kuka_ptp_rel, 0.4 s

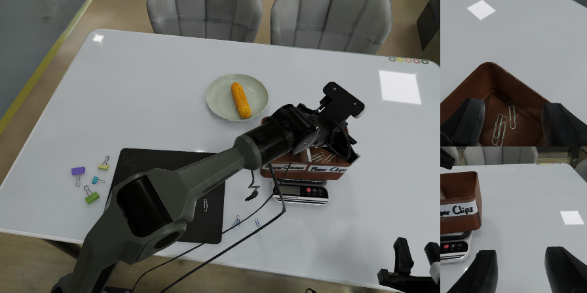R joints -1 14 -8 -9 17 10, 191 -289 177, 95 0 -32, 1 -100 3, 36. L joints -50 123 -114 -1 36 -1, 412 -147 192, 52 -54 -66, -73 -69 -2, 43. Camera 4 35 733, 52 9 -85, 18 -98 0

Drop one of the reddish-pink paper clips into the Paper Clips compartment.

L: PTP_REL {A1 0.00, A2 0.01, A3 -0.32, A4 -0.05, A5 0.66, A6 0.06}
L: GRIP(45.7)
